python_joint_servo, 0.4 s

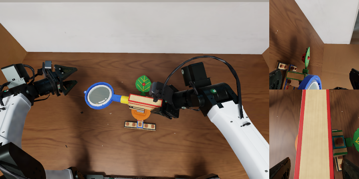R joints 17 83 75 -56 -39 -53, 283 -57 234, 15 70 -70, 98 -19 1, 59. L joints 26 90 69 -29 66 -35, 394 279 255, 65 -69 -32, 13 -32 94, 79. Camera 54 4 754, 49 3 -87, 3 -100 -2
right.servo_j([0.304, 1.443, 1.305, -0.986, -0.681, -0.932])
right.gripper.move(0.059)
left.servo_j([0.455, 1.573, 1.211, -0.511, 1.159, -0.618])
left.gripper.move(0.079)

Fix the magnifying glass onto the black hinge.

right.servo_j([0.302, 1.445, 1.305, -1.000, -0.673, -0.932])
right.gripper.move(0.054)
left.servo_j([0.456, 1.573, 1.209, -0.506, 1.163, -0.618])
left.gripper.move(0.080)
